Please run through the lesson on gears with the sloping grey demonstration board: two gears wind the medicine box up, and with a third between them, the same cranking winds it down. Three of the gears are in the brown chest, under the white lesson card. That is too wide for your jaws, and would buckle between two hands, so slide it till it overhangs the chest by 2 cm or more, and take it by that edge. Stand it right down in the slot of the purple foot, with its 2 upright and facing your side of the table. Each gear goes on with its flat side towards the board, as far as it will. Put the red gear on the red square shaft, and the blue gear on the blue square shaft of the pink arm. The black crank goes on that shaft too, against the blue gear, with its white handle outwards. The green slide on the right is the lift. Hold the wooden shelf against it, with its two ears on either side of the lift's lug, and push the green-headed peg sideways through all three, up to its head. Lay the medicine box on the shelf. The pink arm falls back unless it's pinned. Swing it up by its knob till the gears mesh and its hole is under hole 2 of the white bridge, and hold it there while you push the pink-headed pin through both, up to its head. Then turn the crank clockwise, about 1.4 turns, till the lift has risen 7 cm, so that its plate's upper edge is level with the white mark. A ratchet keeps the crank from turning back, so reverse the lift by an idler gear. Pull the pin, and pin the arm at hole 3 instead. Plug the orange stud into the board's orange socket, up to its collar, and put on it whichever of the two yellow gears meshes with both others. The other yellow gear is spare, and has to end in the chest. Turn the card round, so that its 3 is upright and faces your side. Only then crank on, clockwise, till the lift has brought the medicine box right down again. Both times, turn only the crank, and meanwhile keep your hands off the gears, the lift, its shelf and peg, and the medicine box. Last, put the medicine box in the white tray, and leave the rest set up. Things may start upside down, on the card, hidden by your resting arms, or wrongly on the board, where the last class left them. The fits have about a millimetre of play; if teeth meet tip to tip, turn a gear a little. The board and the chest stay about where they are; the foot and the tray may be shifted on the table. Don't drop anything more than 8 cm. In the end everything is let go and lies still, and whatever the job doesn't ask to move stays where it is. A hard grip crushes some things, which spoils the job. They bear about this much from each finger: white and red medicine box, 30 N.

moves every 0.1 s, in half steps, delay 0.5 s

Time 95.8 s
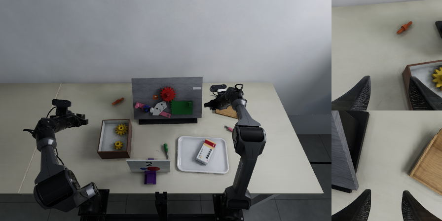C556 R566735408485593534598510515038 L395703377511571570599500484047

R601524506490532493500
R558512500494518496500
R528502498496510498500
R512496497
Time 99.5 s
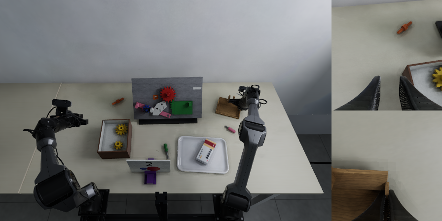C556 R608758419507597525595501468004 L395703377511571570599500484024

R498480498 L522480473504500504500
R493446492 L549464447511502511500
R489414487502498500497 L569456425515504517500
R470378472506498502497 L581458423519504521500
R455360459512498501497 L578462431521502521500
R430366444512498503497 L563476450519500519500
R412378442514498505497 L550484465519498515500
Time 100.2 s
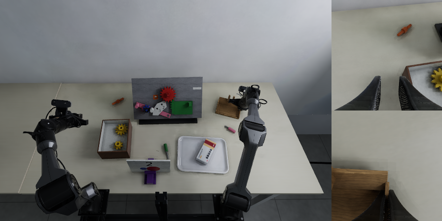C556 R608758419507597524595501468004 L397699374509568573599504484024

R394392443514498507497 L539492479517496513500
R384402443515498509497 L533494488515496511500
R374414444515498511497 L530496494515496509500
R368424444515500511497 L528498496515498509500
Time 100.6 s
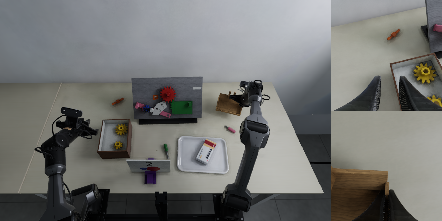C556 R603741414507596527595501470004 L411692363506561579597516481024

R362436447515500511497 L530508498513498511500
R358444449515500513497 L530514500511496513500
R359454451513498513497 L540518505515496515500
R359460453511498513497 L547524511519496517500
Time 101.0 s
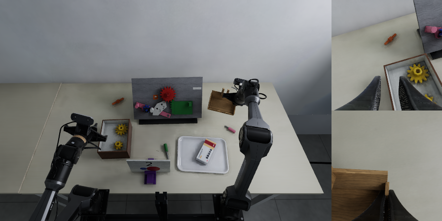C556 R584722403503594534596506473004 L420690358502554584595525481024

R357468455511498513497 L545526517519496517500
R357474457509498513497 L539524518517498515500
R355480459509498513497 L523514513511498511500
R355486459507498514497 L507508508507498508500
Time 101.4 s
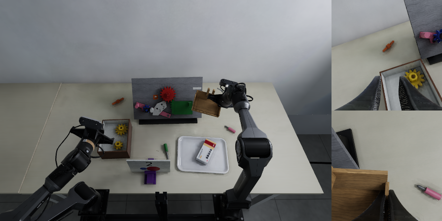C556 R559713395496591540596515476004 L427691357501548588593531482024

R355490461507500514497 L500504504504498506500
R355492463507500514497 L498504504502498506500
R354496467507500514497 L498504504502498506500
R352502471505498514497 L498504502502498506500
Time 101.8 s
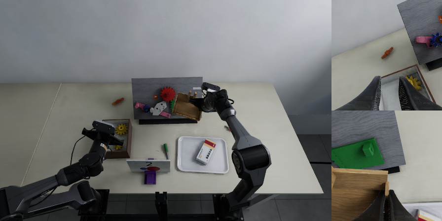C556 R537710389490590543595521479004 L434694359498542591591538484024

R350504476505498516497
R350506476505498516497
R350510478503498514497
R352514479503498514497
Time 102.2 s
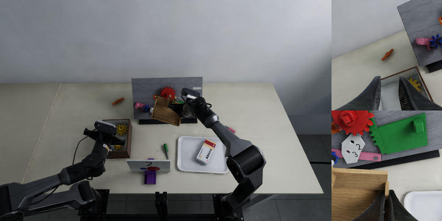C556 R512709381482587545594529482004 L435695360498540591591538486024

R383512486503498510497
R413510490503500508497
R452502497
R482496505
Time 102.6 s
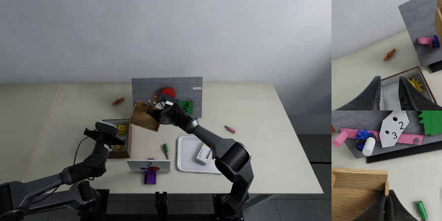C556 R486711375475585546592536484004 L435695360496540592591540487024

R497492508
R501492508
R501492508
R503494508
